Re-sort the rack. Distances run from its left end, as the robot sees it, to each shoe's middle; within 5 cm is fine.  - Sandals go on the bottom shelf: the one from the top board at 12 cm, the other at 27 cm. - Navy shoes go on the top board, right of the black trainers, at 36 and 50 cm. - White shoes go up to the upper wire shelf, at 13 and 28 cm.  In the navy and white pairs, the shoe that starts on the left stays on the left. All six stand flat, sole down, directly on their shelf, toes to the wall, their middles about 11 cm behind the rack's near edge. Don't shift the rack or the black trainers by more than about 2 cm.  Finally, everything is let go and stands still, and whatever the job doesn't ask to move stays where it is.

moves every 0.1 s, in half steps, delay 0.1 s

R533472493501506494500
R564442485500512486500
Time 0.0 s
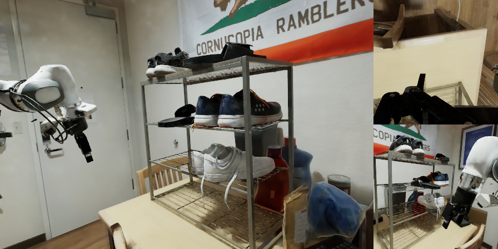C506 R404549449509596525446484582088e342473327

R596416478501520480500
R611396472501524476500
R613392468499524476500
R610392464497524478500
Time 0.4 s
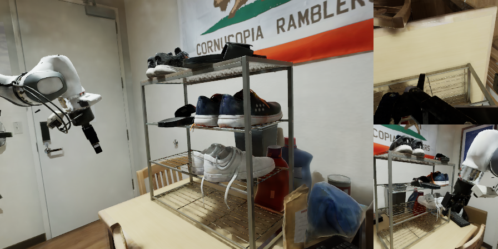C506 R415541448518595526450487586088e339474329

R608392464495524479500
R608394464495526480500
R606394467495526480500
R607394470495524482500
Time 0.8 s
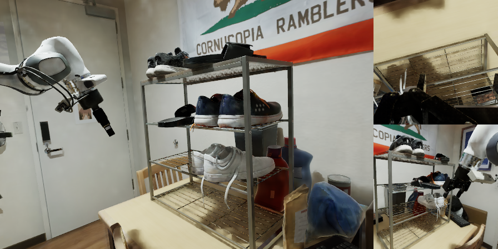C506 R433525443534591523459492591088e336474334

R607394474495524482500
R610394478496522484500
R610394480496522486500
R609392482496520488500
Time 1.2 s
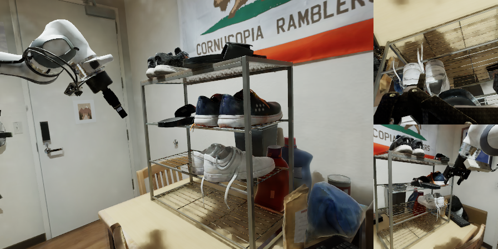C506 R448509440546586519468496595088e337472340

R609390484496520488500
R607388487496520488500
R607388489497518490500
R606386491497518492500
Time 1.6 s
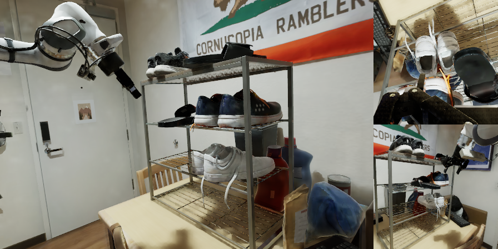C506 R463494438555582516476497597088e342468347

R606386493497516492500
R606384495497516494500
R596394496495514495500
R587404500495512497500
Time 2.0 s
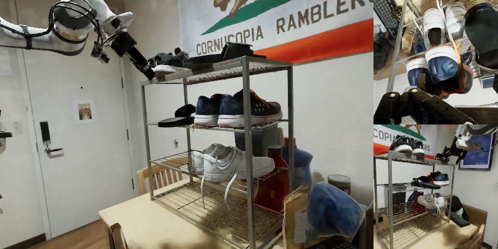C506 R477478436560579512482498598088e351465354

R577412501498512498500
R571414504498510498500
R569414502498510498500
R569414502498510498500
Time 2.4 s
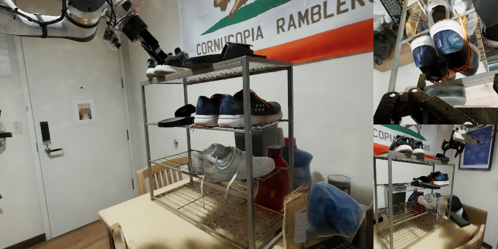C506 R488466436563577510486499599088e361462359

R569416504498510498500
R571416504498510500500
R553438504498508500500
R537460503
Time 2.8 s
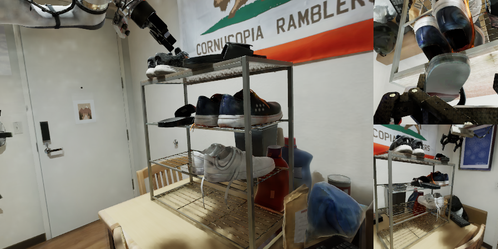C506 R496455436564576508489500599088e372462363

R520480501
R510488499
R503490495
R501492494
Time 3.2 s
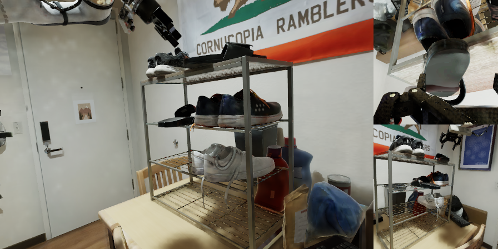C506 R500452438564576508489499599088e377462366

R501494492
R503496492
R503496492
R503496492
R503496492
R503496492
R503496492
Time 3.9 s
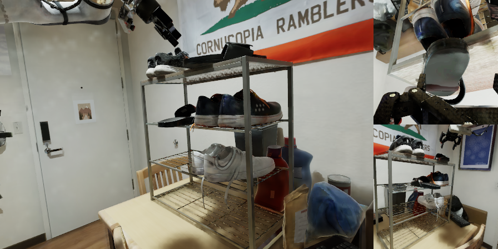C506 R500452437564576508489499599088e378462366

R503496493
R502496498
hold
hold
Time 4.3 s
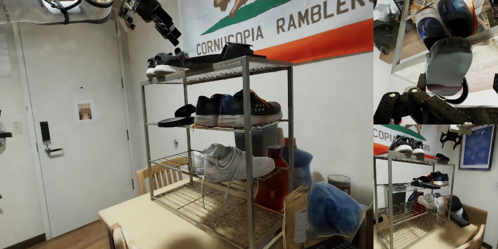C506 R500451437564577506491500600088e378462366

hold
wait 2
R508526499501498504500
R516552500499498508500
R524576501499498510500
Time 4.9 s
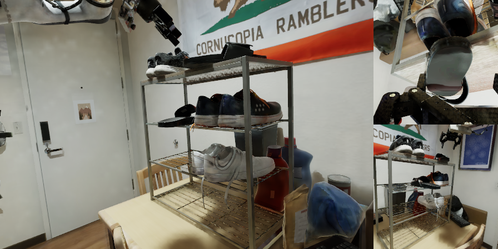C506 R500452437564577505491500600088e379462367

R527590502500496512500
R531590504502496512500
R533584503503494510500
R537560505505494505500
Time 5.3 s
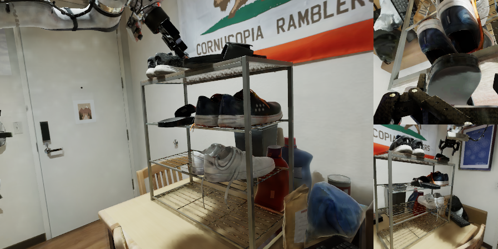C506 R504462436559581503492503600088e381463367

R539542506507494503500
R539524506506494501500
R538514509506494499500
R536506509506492499500
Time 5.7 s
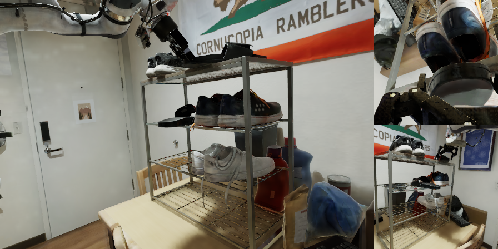C506 R509470436557582502493502600088e384463368

R534502511506492497500
R526498510506492497500
R520496509504492497500
R513494506504492497500
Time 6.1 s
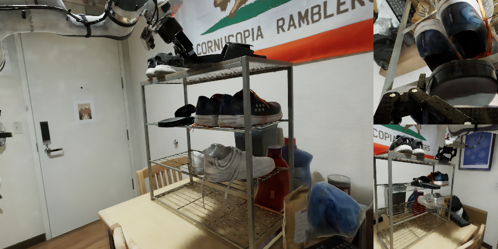C506 R513472437556583503493501600088e387464368

R509494507504492497500
R509496505502492498460
R509498505502492498460
R509498505502492498460
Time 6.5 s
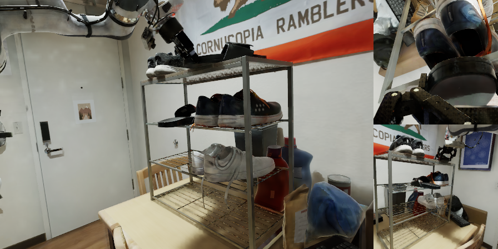C506 R514471437556582503493501600084e387464369

R507498505502492498460
R509498505502492498460
R509500505502492498460
R502484500502492498490
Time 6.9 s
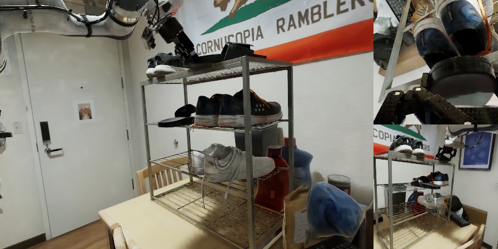C506 R514471437556582503493501600082e387464369

R495468495502492498490
R488452490502492498490
R482442484502494500490
R477438481502494500490
R475438481502492500490
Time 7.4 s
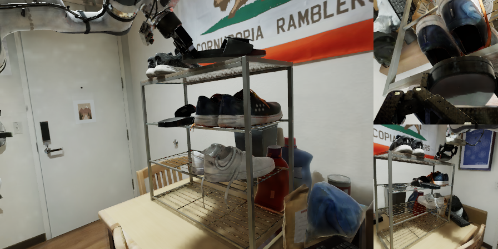C506 R513466435557582503493501600081e387464369

R482456488502492500490
R487472494502492500490
R492486499502492502490
R494492501502492502490
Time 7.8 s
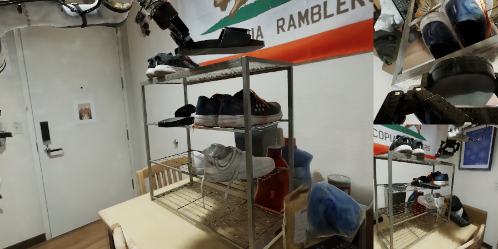C506 R511460433558582503493501600081e387464369

R494494503502492502490
R494492503502492502490
R494492503502490502490
R494492503502490500490
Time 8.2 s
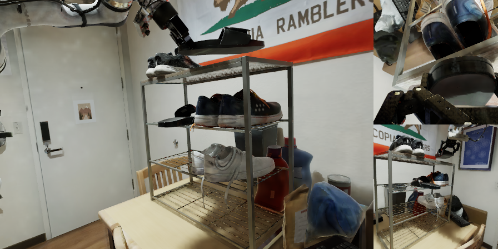C506 R510461433557582503494501600081e387464369

R497492505502492500490
R496492503502492500490
R496492503502492500490
R496492503502492500490
R496492503502492500490
R496492503502492500490
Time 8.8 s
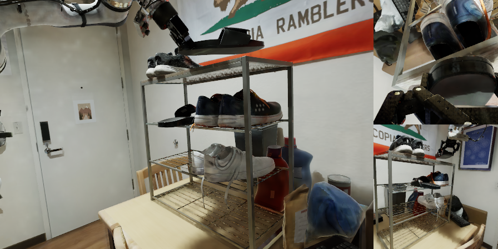C506 R510461433557582503493501600081e387464369

R496492503502492500490
R496494503
R498494502
R498496502
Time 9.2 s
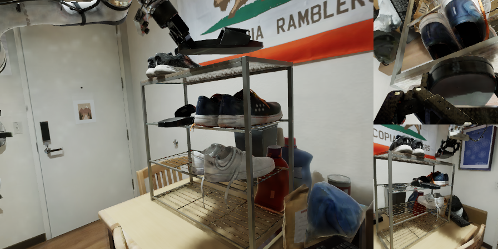C506 R510460433556582505490501600081e387464368

R498498502
R498498502
R498498502
R498498502
R498498502
R498498502
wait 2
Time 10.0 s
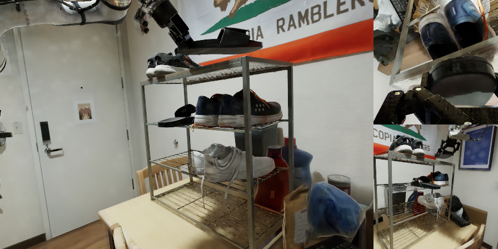C506 R510460433556582505490501599081e387464368

hold
hold
hold
hold
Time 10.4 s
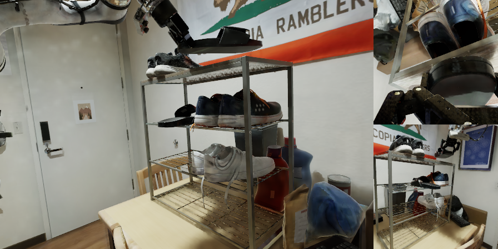C506 R510459434557582506489500599081e387464368

hold
hold
hold
hold
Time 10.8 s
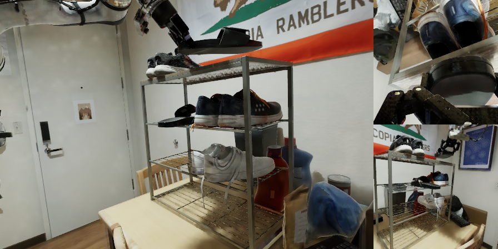C506 R510460434557582506489500599081e387464368

hold
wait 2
R474502490500502498490
R448504477501504494490
R422506465501506492490
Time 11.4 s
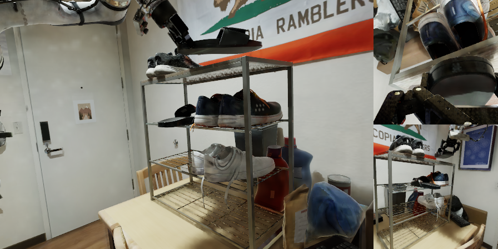C506 R509460433557582506489500599081e385463367

R405508455501508490490
R396512448499510490490
R394516449501512490490
R396520452501512490490
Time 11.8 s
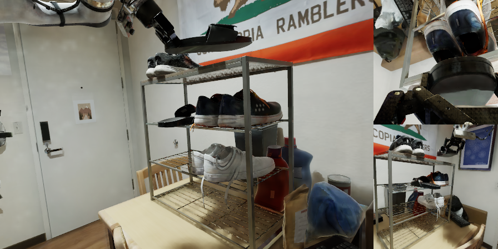C506 R498459428561579505490502600081e371462362

R398524454501512490490
R401528460501512490490
R404530461501512490490
R404534467501512490490
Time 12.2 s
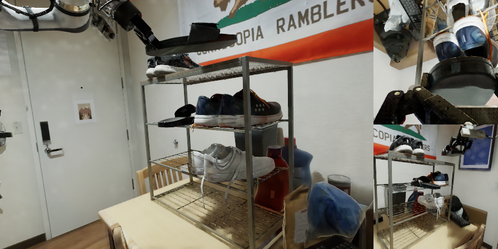C506 R483462422564577502494503600081e354464356

R407536471501512490490
R408540477501512490490
R409544483501514490490
R411550488499514492490
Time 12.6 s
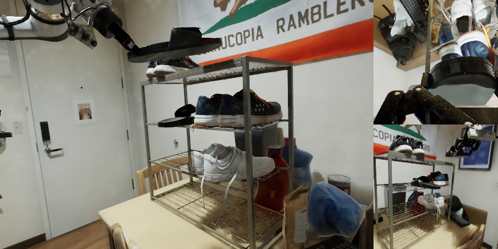C506 R470467417566575500498502600081e340468350

R414552494499514492490
R419558500499516494490
R422560503499516496490
R424564509500516498490
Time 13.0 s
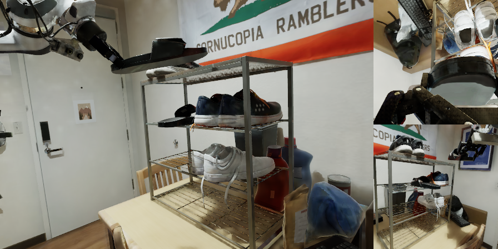C506 R458475416567574497503502600081e330474346

R427568513500516500490
R429570514500516502490
R432572516499516504490
R434572516499518504490
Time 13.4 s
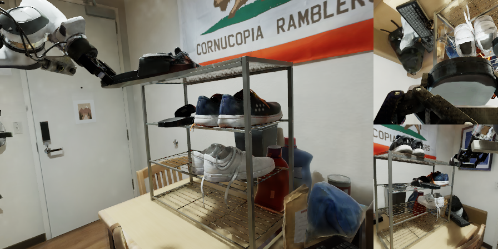C506 R448486419567574494507501600081e323479344

R434572518499518504490
R436572521499518504490
R439572523497516505490
R441572525496516503490
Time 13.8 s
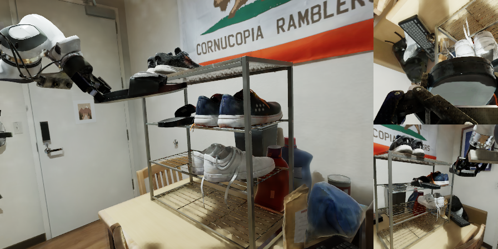C506 R441497422564576492512501599081e320482343

R443572526496516503490
R445574528496514503490
R448574530498514502490
R452574533498514502490
